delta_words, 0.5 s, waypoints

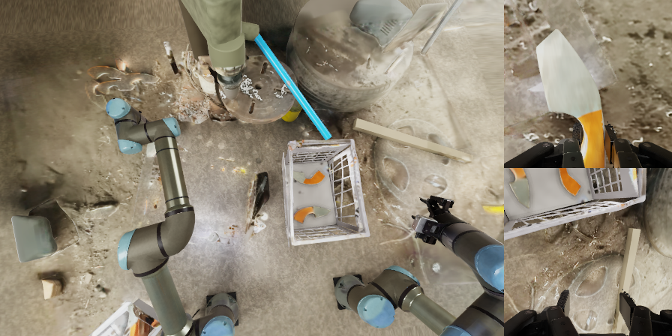R 581 669 12, 26 88 40, 16 -45 88, 58. L -431 1045 384, 4 100 5, -83 0 55, 27. Camera 1113, 5 98 21, 100 -6 0

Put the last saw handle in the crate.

R tipaway 0 open 1 L right 166 up 153 near 113 tipnear 17 cw 16 tipleft 7 close 27
